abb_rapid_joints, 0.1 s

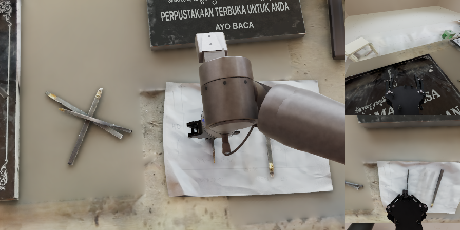R joints 83 66 -115 -115 142 31 -59, 295 -258 12, 0 1 -100, -1 -100 -1, 0. L joints 7 20 -20 -117 3 54 -41, 475 342 138, 80 -20 -57, -26 -96 -2, 70. Camera 150 -172 757, 24 -3 -97, -6 -100 1
T_ROB_R: MoveAbsJ [82.7,65.6,-114.8,-115.5,142.5,31.4,-58.6], vmax, fine, tool0;
T_ROB_R: g_MoveTo 0.0;
T_ROB_L: MoveAbsJ [7.0,20.1,-19.8,-117.1,3.1,53.8,-40.8], vmax, fine, tool0;
T_ROB_L: g_MoveTo 70.2;

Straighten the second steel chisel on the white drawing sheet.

T_ROB_R: MoveAbsJ [82.7,66.1,-114.9,-115.2,142.2,31.9,-58.5], vmax, fine, tool0;
